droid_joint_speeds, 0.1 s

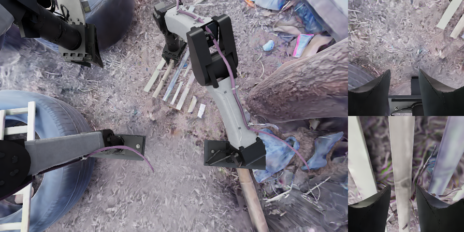R joints 32 158 130 -60 5 54, 418 43 24, 9 -6 -99, -38 -92 2, 36. L joints 11 83 70 -61 3 11, 270 280 251, 28 0 -96, -1 -100 0, 41. Camera 45 -15 639, 16 5 -99, 6 -100 -4

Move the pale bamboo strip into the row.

[0.00, 0.26, 0.68, -0.47, 0.00, 0.00, 0.58, 0.00, 0.00, 0.00, 0.00, 0.00, 0.00, 0.53]
